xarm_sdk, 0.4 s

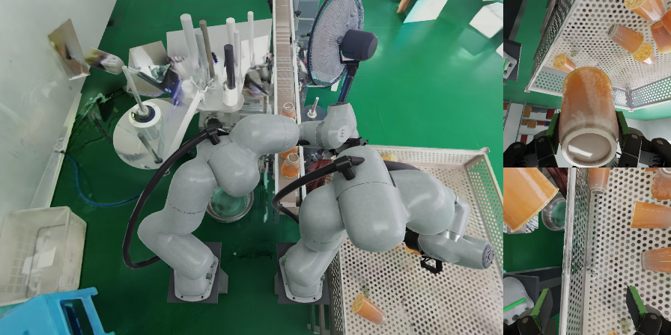R 93 -531 132, 40 35 -85, 3 -93 -37, 88. L 252 -425 197, -60 -32 -73, 51 -86 -4, 66. Camera -162 -27 1178, 45 1 -89, 1 -100 -1
right.set_servo_cartesian([93.4, -530.7, 131.6, -156.6, -22.5, -7.4])
right.set_gripper_position(850)
left.set_servo_cartesian([251.5, -424.6, 196.8, -176.7, 42.9, 33.1])
left.set_gripper_position(643)

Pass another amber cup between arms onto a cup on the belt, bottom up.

right.set_servo_cartesian([48.6, -542.4, 95.0, -153.9, -7.4, -24.5])
left.set_servo_cartesian([265.5, -378.5, 198.3, -175.6, 33.9, 37.5])
left.set_gripper_position(425)
